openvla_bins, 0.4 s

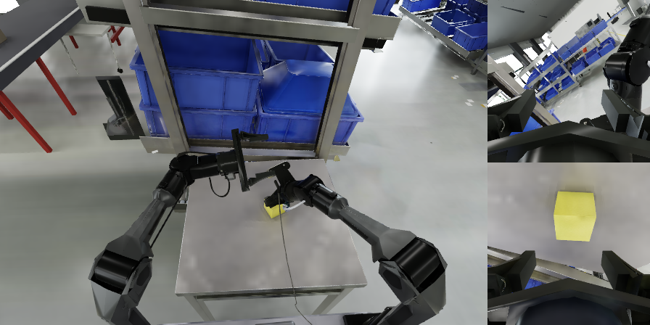R 124 107 833, -20 17 96, -88 40 -26, 83. L 60 -18 636, 98 -18 8, 18 98 -5, 84. Camera 814, -3 -67 -74

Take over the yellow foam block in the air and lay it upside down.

128 125 125 128 129 129 255 128 128 128 128 128 128 255
